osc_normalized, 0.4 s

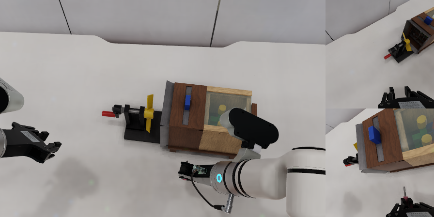R 299 10 77, 24 41 -88, -16 -88 -45, 8. L 325 274 176, 38 -28 -88, -59 -81 0, 28. Camera 94 51 776, 46 2 -89, 4 -100 0

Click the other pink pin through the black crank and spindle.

[0.056, 0.301, 0.018, 0.255, -0.064, 0.012, 1.00, 0.002, -0.001, 0.001, 0.000, 0.000, 0.000, 0.10]
